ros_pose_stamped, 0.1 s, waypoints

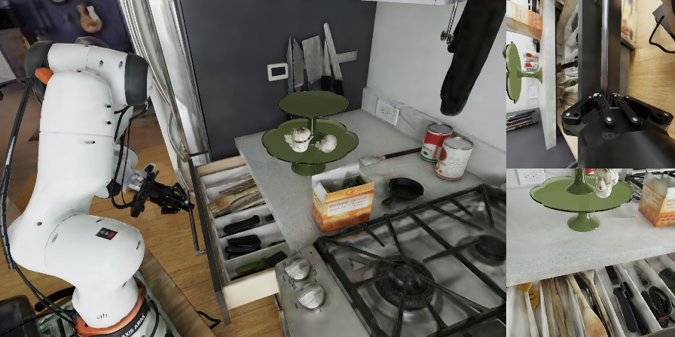R 323 291 -87, 56 -59 -58, -55 26 -79, 15. Camera 44 -484 584, 50 66 -56, 75 -66 -11
pose: {position: {x: 0.3229, y: 0.2912, z: -0.0867}, orientation: {x: -0.419, y: 0.784, z: -0.442, w: 0.120}}
gripper: {position: 0.0151}

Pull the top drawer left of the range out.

pose: {position: {x: 0.2935, y: 0.3042, z: -0.0857}, orientation: {x: -0.422, y: 0.783, z: -0.442, w: 0.115}}
gripper: {position: 0.0001}
